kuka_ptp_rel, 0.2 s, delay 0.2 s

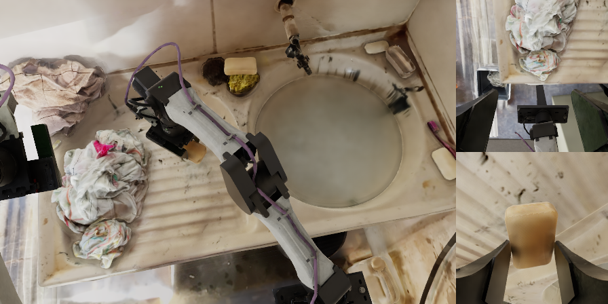R joints 31 145 133 -74 0 -17, 409 8 32, 6 4 -100, 75 -66 2, 50. L joints 12 84 111 -88 6 10, 268 273 316, 49 -1 -87, 0 -100 1, 87. Camera -10 -13 946, 39 -7 -92, -19 -98 0

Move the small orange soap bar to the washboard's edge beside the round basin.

R: PTP_REL {A1 -0.06, A2 -0.08, A3 -0.31, A4 0.23, A5 -0.01, A6 -0.06}
R: GRIP(44.1)
